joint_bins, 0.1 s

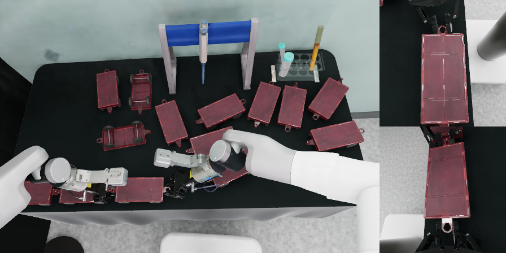R joints 67 21 -103 -85 63 24 27, 291 133 38, -23 69 -69, 96 5 -28, 18. L joints -38 85 67 -108 -16 15 -53, 282 318 40, 2 -31 -95, -100 -6 0, 18. Camera 142 2 886, 39 8 -92, 5 -100 -7

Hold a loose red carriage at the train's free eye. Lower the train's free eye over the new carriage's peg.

128 128 128 128 128 128 128 116 128 128 128 128 128 128 128 0
